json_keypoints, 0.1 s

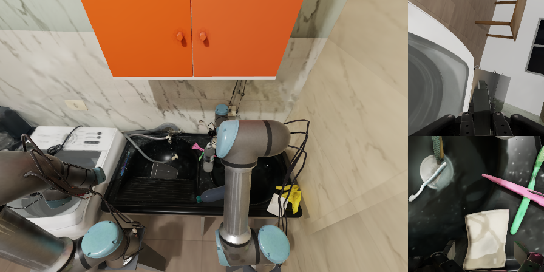R 655 -150 70, 14 -2 -99, 15 99 0, 87. L 209 830 239, -1 89 -46, -26 44 86, 24. Camera -120 -48 971, 67 0 -75, 2 -100 2
{"right": {"points": [638.7, -147.4, 188.8, 647.4, -203.0, 70.1, 663.4, -97.2, 69.9]}, "left": {"points": [209.9, 723.4, 294.5, 203.1, 839.6, 258.1, 214.6, 820.4, 220.8]}}

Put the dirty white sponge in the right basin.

{"right": {"points": [638.9, -147.4, 188.8, 647.4, -203.3, 70.1, 663.4, -96.9, 69.8]}, "left": {"points": [158.6, 787.0, 230.3, 153.2, 898.2, 184.3, 158.8, 889.4, 166.9]}}
